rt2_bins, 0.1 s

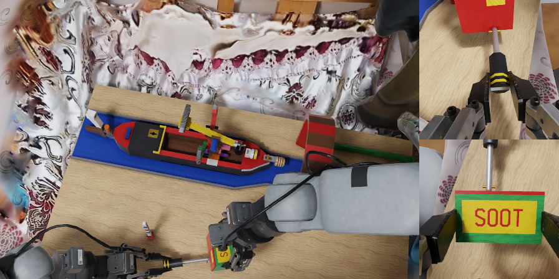R 318 39 227, -6 36 -93, 98 18 1, 76. L 289 157 180, 14 -85 -50, -99 -16 -1, 19. Camera 106 59 1290, 40 1 -92, 3 -100 0

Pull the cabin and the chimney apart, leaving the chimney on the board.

0 132 127 135 140 129 129 166 130 118 128 131 130 130 255
